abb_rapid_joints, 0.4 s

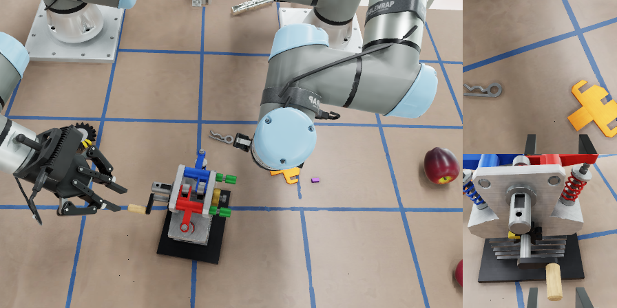R joints 80 -71 110 -129 -45 -89, 591 -151 144, 13 69 -71, 98 -20 -1, 31. L joints -101 -115 -87 -94 90 187, 481 140 134, -46 8 -89, 30 95 -7, 35. Camera 866 18 799, -50 6 -87, 2 100 6
T_ROB_R: MoveAbsJ [80.4,-71.5,110.2,-128.8,-45.5,-89.0], vmax, fine, tool0;
T_ROB_R: g_MoveTo 31.0;
T_ROB_L: MoveAbsJ [-101.2,-115.3,-86.8,-94.1,89.8,186.5], vmax, fine, tool0;
T_ROB_L: g_MoveTo 35.4;

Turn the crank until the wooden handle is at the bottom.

T_ROB_R: MoveAbsJ [80.7,-70.4,109.9,-129.3,-45.3,-90.1], vmax, fine, tool0;
T_ROB_R: g_MoveTo 31.4;
T_ROB_L: MoveAbsJ [-109.3,-112.9,-103.6,-69.5,108.1,226.5], vmax, fine, tool0;
T_ROB_L: g_MoveTo 34.9;
